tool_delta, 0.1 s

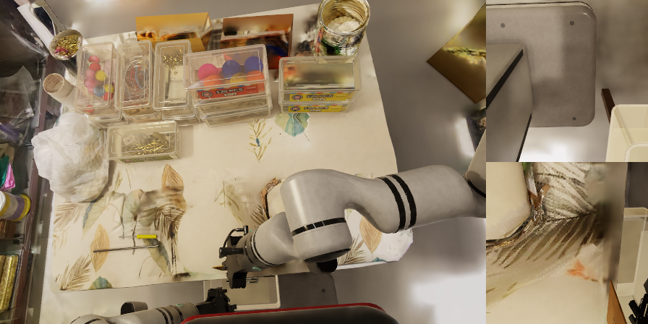R -98 624 -22, -43 89 -17, 8 -15 -99, 1. L -106 733 -112, 44 90 1, -8 3 100, 2. Camera 715, -11 96 28, 99 11 0

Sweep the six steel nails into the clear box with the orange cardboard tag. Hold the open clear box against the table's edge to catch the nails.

R509489488502500500499 L500500500500500500498
